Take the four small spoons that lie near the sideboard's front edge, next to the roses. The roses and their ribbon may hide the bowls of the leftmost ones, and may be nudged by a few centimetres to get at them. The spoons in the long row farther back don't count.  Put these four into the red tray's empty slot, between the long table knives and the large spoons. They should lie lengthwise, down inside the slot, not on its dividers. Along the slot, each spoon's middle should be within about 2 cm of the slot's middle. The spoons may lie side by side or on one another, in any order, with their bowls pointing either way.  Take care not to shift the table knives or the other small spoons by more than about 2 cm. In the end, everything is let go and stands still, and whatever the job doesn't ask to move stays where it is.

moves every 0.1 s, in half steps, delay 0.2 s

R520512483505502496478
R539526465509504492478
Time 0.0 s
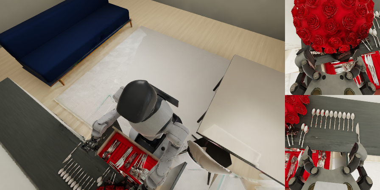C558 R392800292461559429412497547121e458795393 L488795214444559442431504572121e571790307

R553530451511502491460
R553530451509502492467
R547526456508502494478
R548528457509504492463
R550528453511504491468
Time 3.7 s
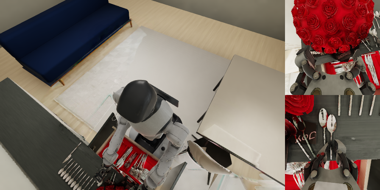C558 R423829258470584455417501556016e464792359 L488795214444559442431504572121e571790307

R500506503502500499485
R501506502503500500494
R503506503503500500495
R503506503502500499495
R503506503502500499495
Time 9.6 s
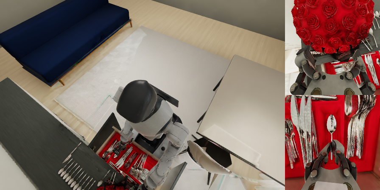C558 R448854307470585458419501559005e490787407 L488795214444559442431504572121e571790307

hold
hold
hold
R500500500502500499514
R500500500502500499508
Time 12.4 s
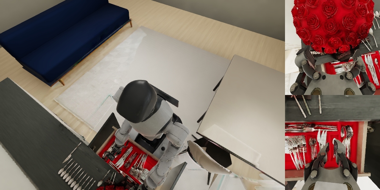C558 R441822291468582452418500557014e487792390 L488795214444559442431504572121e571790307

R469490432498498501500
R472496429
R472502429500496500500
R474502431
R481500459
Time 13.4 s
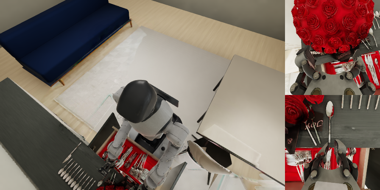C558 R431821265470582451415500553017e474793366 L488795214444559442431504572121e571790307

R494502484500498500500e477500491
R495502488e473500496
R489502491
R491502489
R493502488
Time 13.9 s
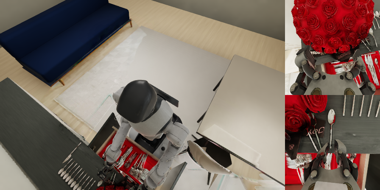C558 R429821260470582451415500552017e469792361 L488795214444559442431504572121e571790307

R494502487
R494502487e480498491
R496502493e479500497
R494502499
hold
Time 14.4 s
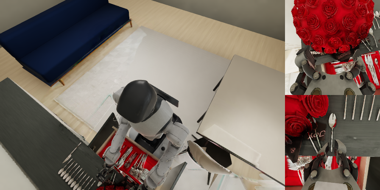C558 R428822256470582451415500552017e467792359 L488795214444559442431504572121e571790307

hold
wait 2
R494512490505500496500
R488522476508502494500
R486526477506502495500
R493526485
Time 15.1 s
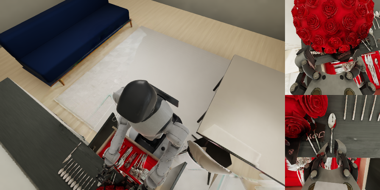C558 R427824255471583453415500552017e465791358 L488795214444559442431504572121e571790307

R498520494
R499512498e481500503
R499508498e480502504
R496508501
R500506500
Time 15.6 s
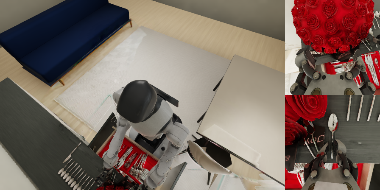C558 R426829253473585455415501553017e462790355 L488795214444559442431504572121e571790307

R501506502
R500506503503500500483
R500506503503500500483
R501506502502500499493
R503506503500500500495
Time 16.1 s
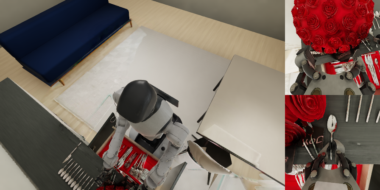C558 R425829252472585455415500553006e461790355 L488795214444559442431504572121e571790307

R503506503500500500495
R503506503502500499495
R502492506
R505480509
R507466518495500504495
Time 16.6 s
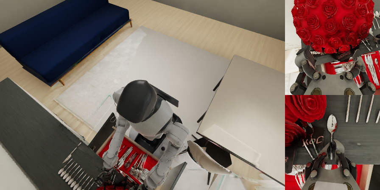C558 R426829253473585455415500553005e461790356 L488795214444559442431504572121e571790307

R512462527491500505495e498514535
R509480521e496510527
R502494509
hold
hold
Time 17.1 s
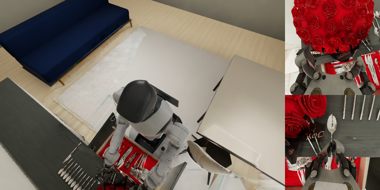C558 R427823257471583452415501553005e461792360 L488795214444559442431504572121e571790307

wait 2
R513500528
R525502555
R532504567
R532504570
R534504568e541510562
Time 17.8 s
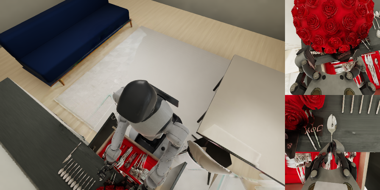C558 R430822263471583452415500553005e463794366 L488795214444559442431504572121e571790307

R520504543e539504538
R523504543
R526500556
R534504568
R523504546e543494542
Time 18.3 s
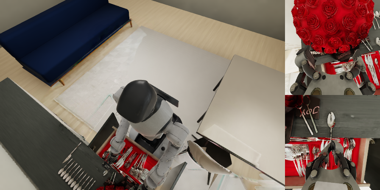C558 R436822277471583452415500553000e471795379 L488795214444559442431504572121e571790307

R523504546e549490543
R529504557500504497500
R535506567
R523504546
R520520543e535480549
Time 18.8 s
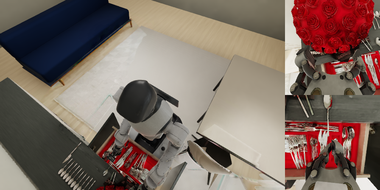C558 R443823291470583453416500554000e479793393 L488795214444559442431504572121e571790307

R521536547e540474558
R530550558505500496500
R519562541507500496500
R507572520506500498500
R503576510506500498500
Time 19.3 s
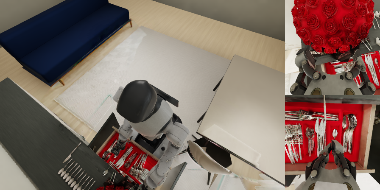C558 R449830302471583453416501554000e485789406 L488795214444559442431504572121e571790307

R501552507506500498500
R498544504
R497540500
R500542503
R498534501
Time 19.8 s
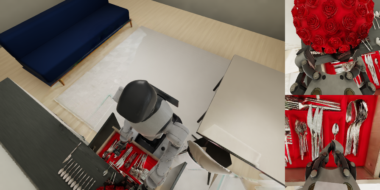C558 R450844304472585455415501553000e485788408 L488795214444559442431504572121e571790307

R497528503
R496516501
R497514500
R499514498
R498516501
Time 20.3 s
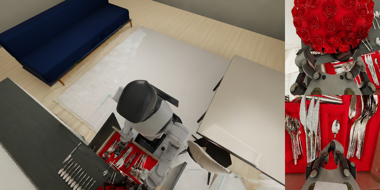C558 R450851305473585456415500553000e485788408 L488795214444559442431504572121e571790307

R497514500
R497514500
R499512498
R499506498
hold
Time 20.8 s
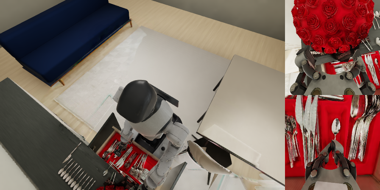C558 R450854305472585456415500553000e485789407 L488795214444559442431504572121e571790307

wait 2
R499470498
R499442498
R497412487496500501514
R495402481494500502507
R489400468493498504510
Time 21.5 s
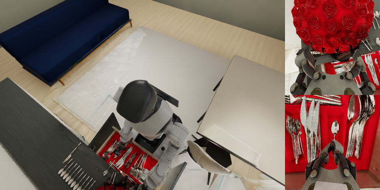C558 R449845305472586457416500554002e485789406 L488795214444559442431504572121e571790307

R485402458491498505505
R478428443491498505511
R475454432493498504507
R473472439494500502500e504510436
R476484447494500502500e510506447
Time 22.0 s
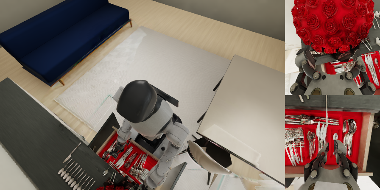C558 R446827295470583452415500553016e484791399 L488795214444559442431504572121e571790307

R481496456
R485502463497500503500
R487500469
R491502476
R494500487
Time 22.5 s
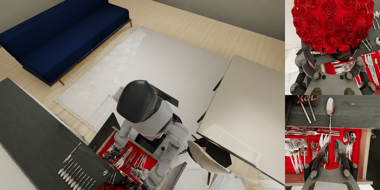C558 R441824284469580449415500552018e483793388 L488795214444559442431504572121e571790307

R495500488
R495500488498498501500
R494500487
R493502488
R494502487
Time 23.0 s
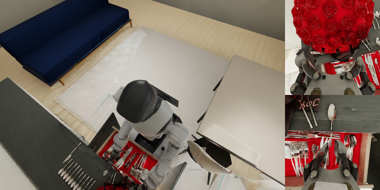C558 R439824280469580448415500552018e482794384 L488795214444559442431504572121e571790307

R495500488
R496500493
hold
hold
hold
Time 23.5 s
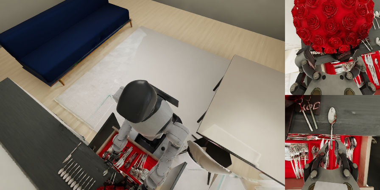C558 R438825278468580448415500552018e481794382 L488795214444559442431504572121e571790307

hold
R495510491
R490520482
R490528485498500501500
R493530488
R495528497
R496524501e484504506
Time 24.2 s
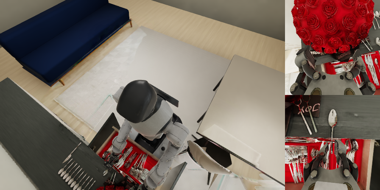C558 R436828275468579447414500552018e480794380 L488795214444559442431504572121e571790307

R497512503500500500482e485504507
R498504501501500502482
R500500500500500500492
R500500500500500500495
R500500500500500500495
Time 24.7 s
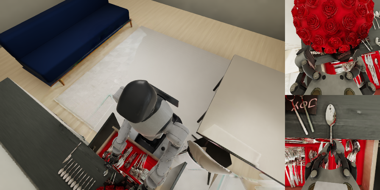C558 R436832275468579447414500552006e478794381 L488795214444559442431504572121e571790307

R498500501500500500495
R501484504
R502470506
R507454515504500499495
R511450525509500495495
R506462513
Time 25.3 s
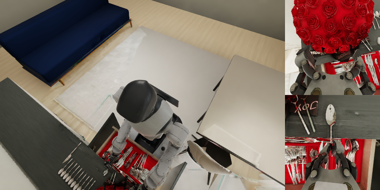C558 R437828277469581450415500552006e478794381 L488795214444559442431504572121e571790307

R500484500
hold
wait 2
R512500524
R524500548
R533502564502502499495
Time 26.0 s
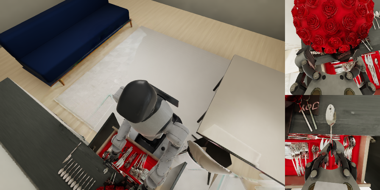C558 R437823279470582451415500552006e479794381 L488795214444559442431504572121e571790307

R534502568502504499495
R531502562e547478562
R531506562500504500495e545474567
R523508540e512488545 Le500500500
R511506517e478502524 Le500500500
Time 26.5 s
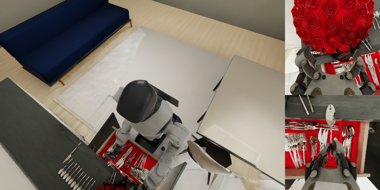C558 R445823295469581451416500554006e485792395 L488795214444559442431504572121e571790307

Re465508508 Le500500500
R510500528
R510502528e490494535 Le500500500
R508504516e479500518 Le500500500
Re467508504 Le500500500
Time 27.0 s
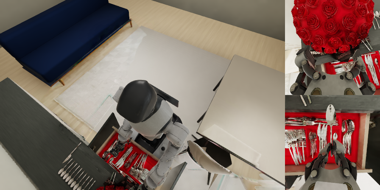C558 R448824300469582452416500555006e483790403 L488795214444559442431504572121e571790307

R511500522500502500495
R516526538503504500495
R523554543506502498495
R519562539507502496495
R509566526509502495495
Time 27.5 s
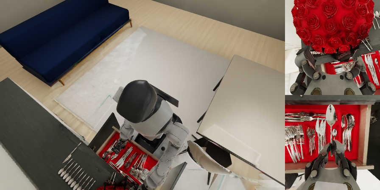C558 R450827304468582453417500556006e481789409 L488795214444559442431504572121e571790307

R503570513509500492495e507500496
R498566507509500495495e507502489
R497540503
R500532500
R499532498
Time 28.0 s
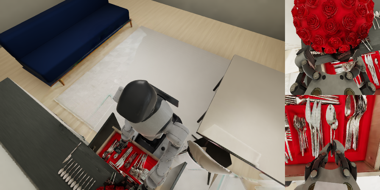C558 R452843308472586458417500556006e482788411 L488795214444559442431504572121e571790307

R500534503
R498528501
R498522501
R498512501
R498510501
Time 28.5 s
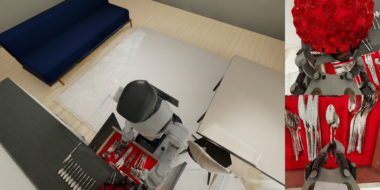C558 R453850308472587459417500556006e482788411 L488795214444559442431504572121e571790307

R497512500
R497514500
R498514501
R498512501
R498508501
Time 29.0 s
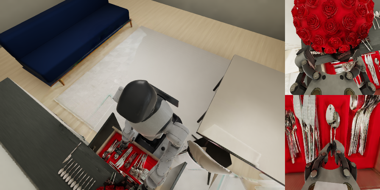C558 R452853308472587459417500557006e482788410 L488795214444559442431504572121e571790307

hold
hold
hold
R500500500500500500514
R500500500500500500508
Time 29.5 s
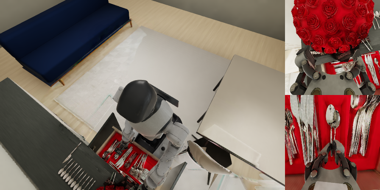C558 R452855308472587459418500557006e482788410 L488795214444559442431504572121e571790307

R500500500500500500505
hold
hold
hold
R502478499
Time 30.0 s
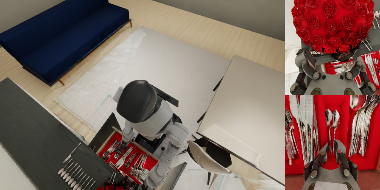C558 R452855308471587459418500557014e482788410 L488795214444559442431504572121e571790307

R502458499
R495426494494500502500
R491410492490500506500
R488412489489502509500
R491426489491502508500
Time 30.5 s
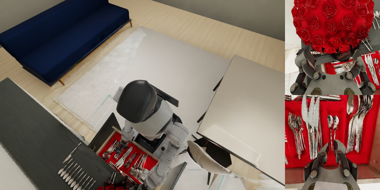C558 R452842307470585456417500556014e482788411 L488795214444559442431504572121e571790307

R495458494494500502500
R496486498
R497500503
R497500503
hold
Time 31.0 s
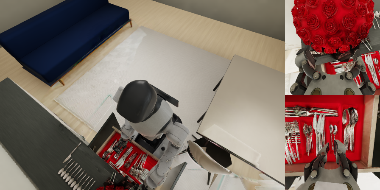C558 R451832305468582452417501556014e482788411 L488795214444559442431504572121e571790307

R497500503
R497500503
hold
R493480480500496500500
R489460459500492500500
R482442429497488503500
R481440414496486501500
R479454413496488501500e499522405
R479470419496490501500e507512411
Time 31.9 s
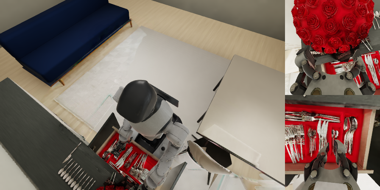C558 R449826297472583452413500550014e479791402 L488795214444559442431504572121e571790307

R485484432499492498500
R485490432500492500500
R483496426498490501500
R485498432498490501500e490498435
R482500432500490500500e489496437
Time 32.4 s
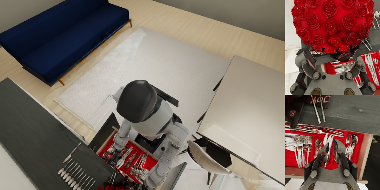C558 R445821279476582448409500541014e477795382 L488795214444559442431504572121e571790307

R485500426499490498500
R484498430497492500500
R485498442500492500500
R489500452500494500500
R491498461498496501500
